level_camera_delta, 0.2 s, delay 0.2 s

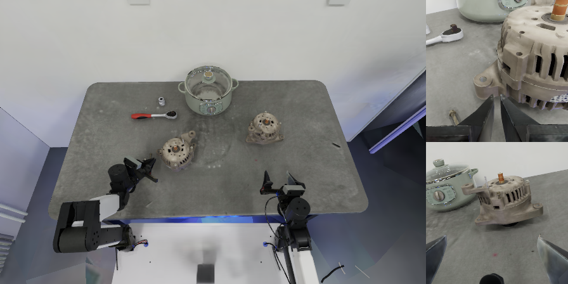R 260 825 340, -12 17 98, 97 25 8, 88. L -245 899 430, 48 37 80, 85 1 -52, 6. Camera 979, 1 86 50, 100 -1 0

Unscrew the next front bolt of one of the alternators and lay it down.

R500500500 L552443446500502501509
